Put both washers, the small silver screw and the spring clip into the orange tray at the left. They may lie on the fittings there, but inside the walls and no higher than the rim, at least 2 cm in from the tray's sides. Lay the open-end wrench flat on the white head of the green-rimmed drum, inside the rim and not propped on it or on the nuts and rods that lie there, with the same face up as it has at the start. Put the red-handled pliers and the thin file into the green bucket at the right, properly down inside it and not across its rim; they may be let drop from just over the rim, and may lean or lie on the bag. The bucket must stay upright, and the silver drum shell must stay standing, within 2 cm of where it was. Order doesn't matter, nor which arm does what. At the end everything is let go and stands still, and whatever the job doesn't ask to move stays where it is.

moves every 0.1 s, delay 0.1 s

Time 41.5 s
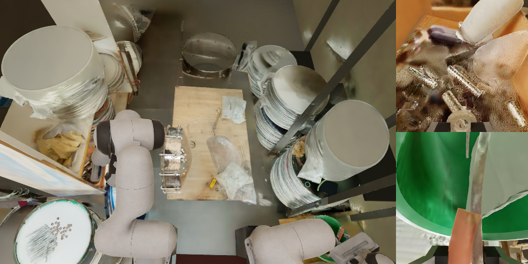C564 R673807261466557575409500459025e610701178 L365791345441580499495498600016e448668329

hold
R500501498
R500502498
R500502499
hold
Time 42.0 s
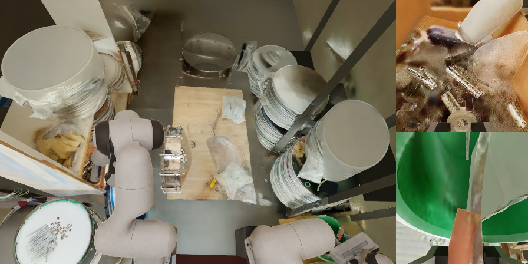C564 R673807261466557575409499459025e611702178 L365791345440580499495498600016e448668329

hold
hold
hold
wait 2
R500499500500500500519 L500500500500500500519
R500499500500500500519 L500500500500500500519
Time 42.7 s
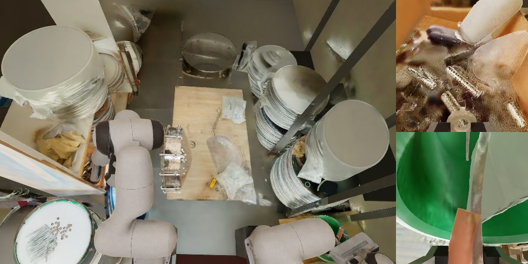C564 R673808261466558574409499459028e610700178 L365791345440580499495498600023e449667329

R499488500499500499515 L509493501500501499511
R499477500498501499500 L518487503500502498500
R496457498490501495500 L535479509500507493500
R493446497483500492500 L545477514499511489500
R490446499478500490535 L545479518498513485500e525461473
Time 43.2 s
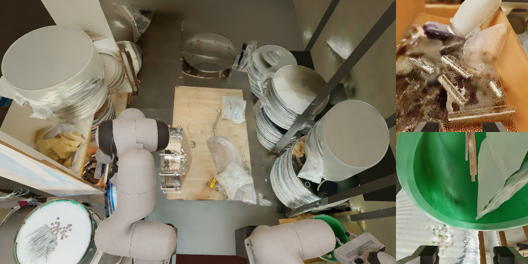C564 R672793260470569566409500459044e608686180 L378784349448585504505498600033e455658324

R491454499478500490535 L542485519497515483500
R494468497482501491522e493438529 L540491519495516483500
R494475497485501493500e492449529 L537491522495517483500e516482482
R496484498490500495500 L539494524493517483523e521490487
R497489500494500497500 L540495526492517484523
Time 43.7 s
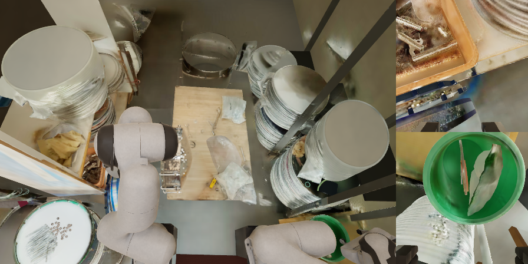C564 R669776260481590539409499459078e604655191 L401779360479598507535501594045e462644312

R499496499 L536496523490517485511
R500499498 L534495523489517485500
L538497525488517486500
L540500525488517487500
L541501525487517488500
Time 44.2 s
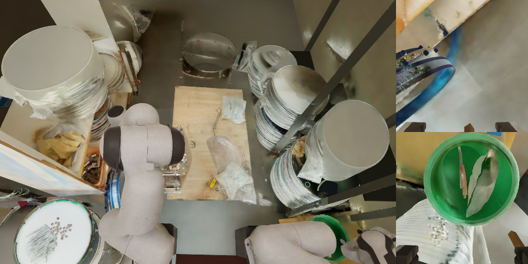C564 R669775259482591538409499460078e603652193 L422777371505599488565506576055e467644311

L542502524486516489500
L545501524486516490500
L547502524486516491500e502519517
L550502521486517491500e502521517
L550501520486516492500
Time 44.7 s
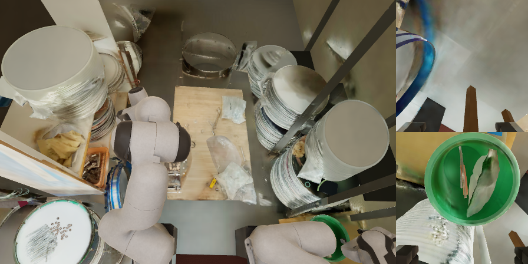C564 R669775259483591538409500460078e603652193 L450778382514589457588509547055e472653318

L552500517487516492500
L554500514487517492500
L555498509487517492500
L555497506487517492500
L550497503488516493500
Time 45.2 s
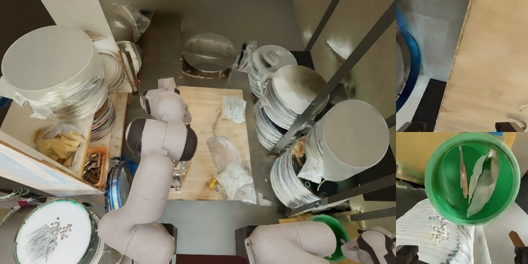C564 R669775259483591538409500460078e603652193 L477777386508576435598505519055e476665324

L545498500488515495500
L535500497491512496500
L530502494493509497500e504517506
L517504493496505497500
L508505493497502498500
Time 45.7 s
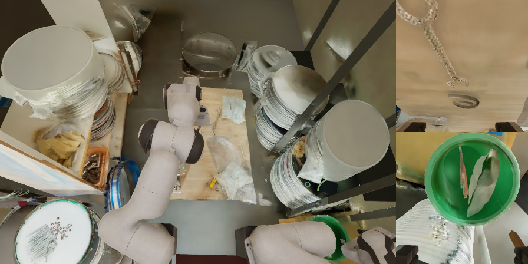C564 R669775259483591538409500460078e603652193 L494778382498564423600501498055e481674327

L501503497
L502501499
L502499502
hold
hold
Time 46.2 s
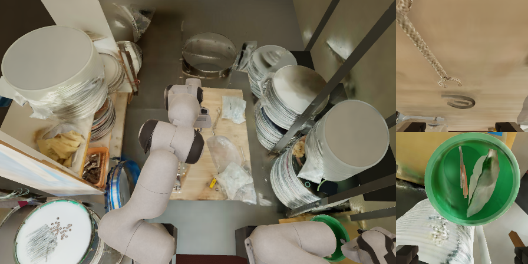C564 R669775259483591538409500460078e603652193 L495779381498564423600501498055e481675327

hold
L501508487498500499500
L500516474496500499500
L500519472
L501514481
L501506490
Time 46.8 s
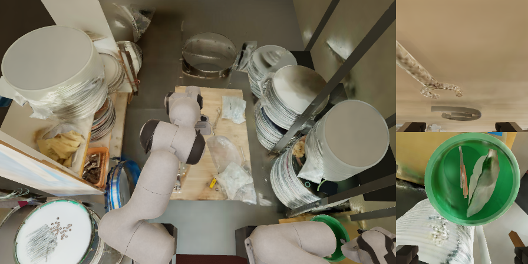C564 R669775259483591538409500460078e603652193 L494785372498561421600500498055e482674326

L501505492
L500505495
L501503496
L501502498
L501503499
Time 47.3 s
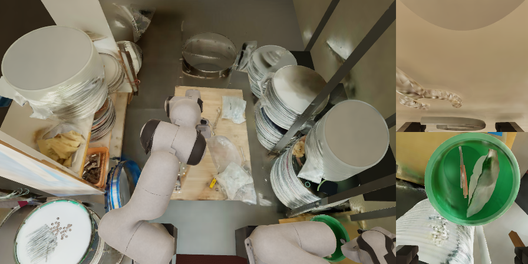C564 R669775259483591538409500460078e603652193 L494787370498561421600500498055e482673326

L501503500501500500495
L501503500501500500495
L500503500501500500494
L499503500500500500494
L500503500500500500494
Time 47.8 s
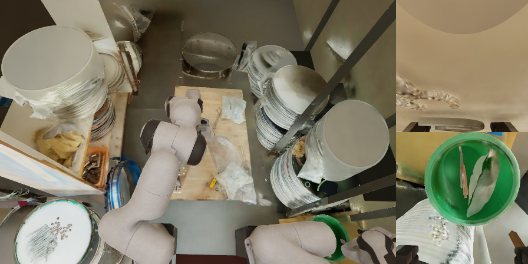C564 R669775259483591538409500460078e603652193 L495787370498561421600500498042e482673326

L499503500500500500494
L499500500500500500494
L499500500501500500494
L498500500501500500494
L499500500500500500495
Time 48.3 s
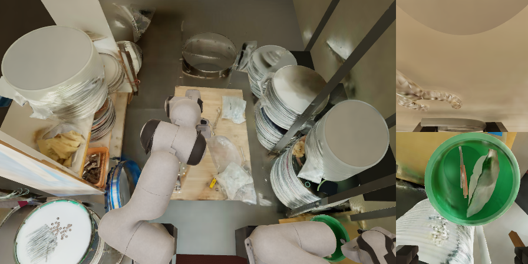C564 R669775259483591538409500460078e603652193 L494787370498561421600500498034e482673326

L500500500500500500495
L500501500500500500507
hold
hold
hold
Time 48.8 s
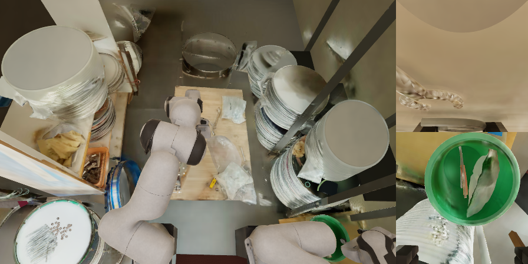C564 R669775259483591538409500460078e603652193 L494787370498562421600500498034e481671326

L498492507501500500500
L495484515502499500500
L483475531508497501500
L473473540512495502500
L461479541516493503500
L457486536517491504500
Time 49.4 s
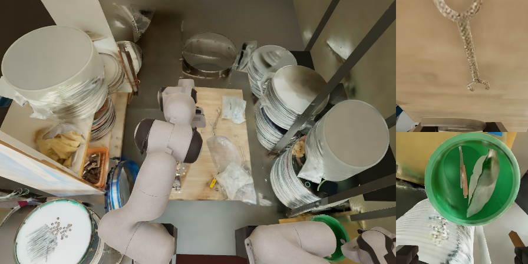C564 R669775259483591538409500460078e603652193 L481776388502576435600503507034e477665324

L453492526518489505500
L451491517518486504500
L449492503518484504500
L448494493516483504500
L451497481515483503500
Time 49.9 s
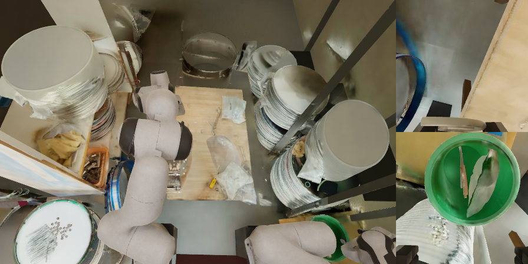C564 R669775259483591538409500460078e603652193 L456772394508592461594505533034e469654319

L452497477515483503500e481469478
L453498471514482504500e481470476
L454498469513481505500
L458500469513482506500
L459501468513482508500
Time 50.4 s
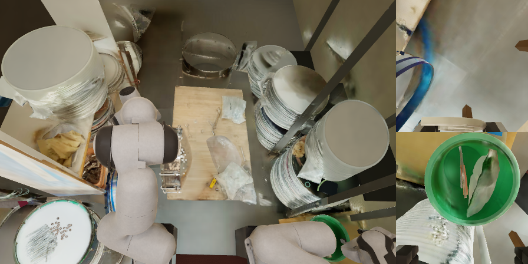C564 R669775259483591538409500460078e603652193 L430772381508599489577501564034e461641309

L459502467512482509500
L459503468512482510500
L461504470511481511500
L462505470510481513500
L463506472509482514500
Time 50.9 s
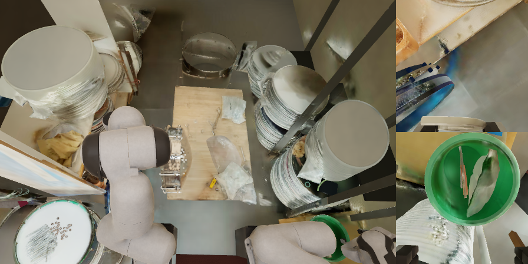C564 R669775259483591538409500460078e603652193 L404773364485598511547497588034e457639307

L463508474508482515500
L462510475506482516500
L462510477505482517500
L461513477504482517500
L459516478503482517500
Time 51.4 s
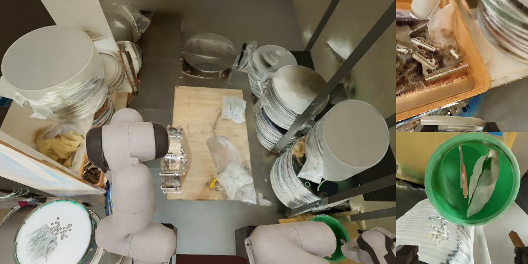C564 R669775259483591538409500460078e603652193 L383779350452587510516497599034e455650317

L457519481502483515500
L458520485501486514500
L465519491500490510500
L470519494500493506500e498535518
L480514499500497502500
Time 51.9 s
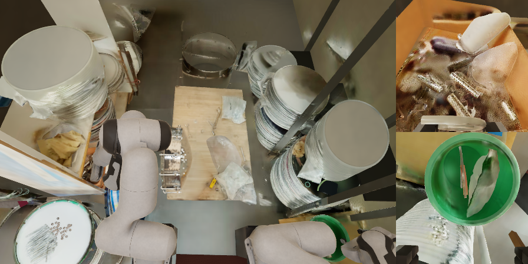C564 R669775259483591538409500460078e603652193 L364788344435576499496498600034e453667329

L485510499
L494504501
L499502502
L502501500
hold
